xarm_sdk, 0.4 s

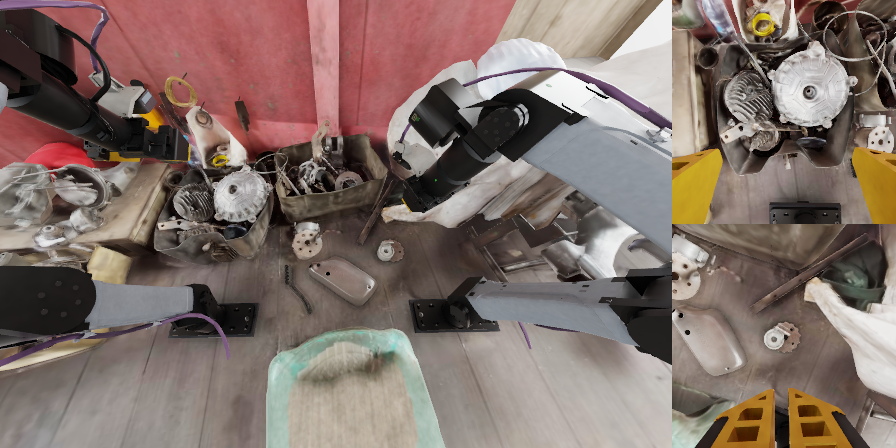R 196 -181 273, 27 12 -96, 48 -88 3, 5. L 272 356 349, 47 1 -88, 0 -100 -1, 93. Camera -81 -7 618, 54 0 -84, -2 -100 -1
right.set_servo_cartesian([196.4, -180.6, 273.2, 178.3, -17.0, 29.3])
right.set_gripper_position(48)
left.set_servo_cartesian([271.8, 355.9, 349.4, -179.1, -27.8, -0.4])
left.set_gripper_position(850)

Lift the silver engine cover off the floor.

right.set_servo_cartesian([205.5, -119.0, 233.4, 178.0, -13.9, 37.4])
right.set_gripper_position(45)
